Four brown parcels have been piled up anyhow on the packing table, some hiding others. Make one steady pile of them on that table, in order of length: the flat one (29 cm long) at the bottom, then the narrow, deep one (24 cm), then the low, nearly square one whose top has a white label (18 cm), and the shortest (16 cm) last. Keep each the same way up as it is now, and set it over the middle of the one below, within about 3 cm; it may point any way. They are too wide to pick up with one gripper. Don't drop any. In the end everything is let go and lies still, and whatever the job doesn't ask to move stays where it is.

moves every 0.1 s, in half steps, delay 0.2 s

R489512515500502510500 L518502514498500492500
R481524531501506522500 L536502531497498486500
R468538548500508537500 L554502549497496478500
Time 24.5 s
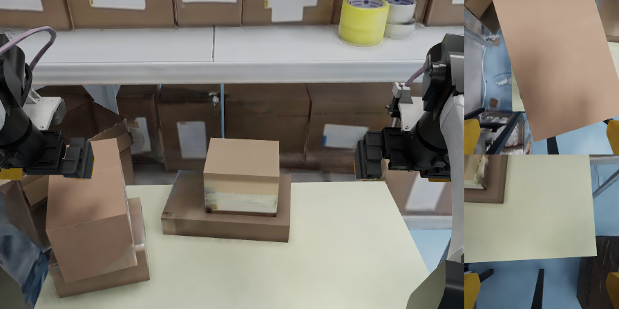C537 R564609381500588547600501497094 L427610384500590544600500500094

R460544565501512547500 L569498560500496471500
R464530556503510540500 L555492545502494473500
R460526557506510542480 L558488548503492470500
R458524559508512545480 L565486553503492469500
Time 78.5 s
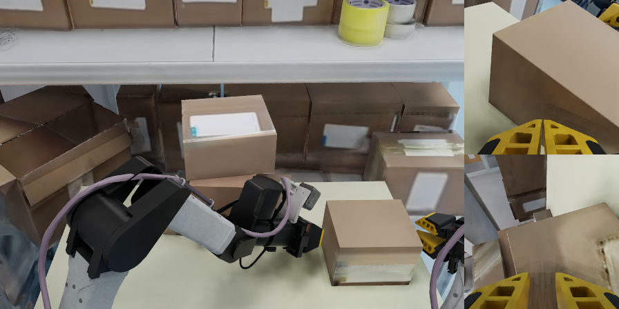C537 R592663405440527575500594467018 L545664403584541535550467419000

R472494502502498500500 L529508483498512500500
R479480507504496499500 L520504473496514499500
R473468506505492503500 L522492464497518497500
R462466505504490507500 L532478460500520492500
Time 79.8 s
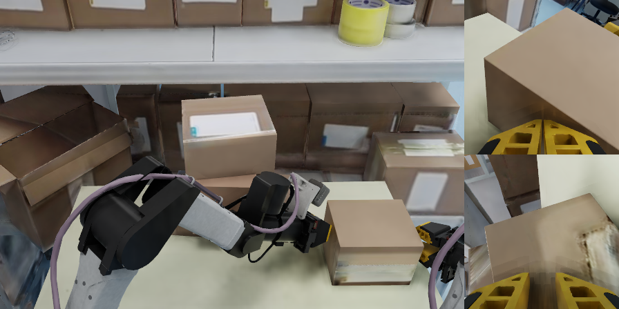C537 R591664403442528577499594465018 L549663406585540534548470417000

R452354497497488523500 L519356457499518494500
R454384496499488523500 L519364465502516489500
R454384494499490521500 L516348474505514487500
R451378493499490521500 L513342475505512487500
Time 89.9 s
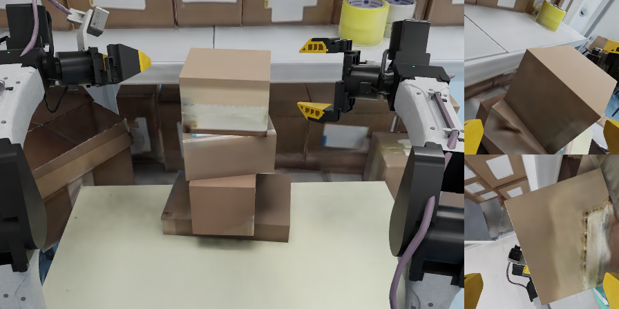C537 R529590430413517546501595467089 L457585432586517549551455427089

done
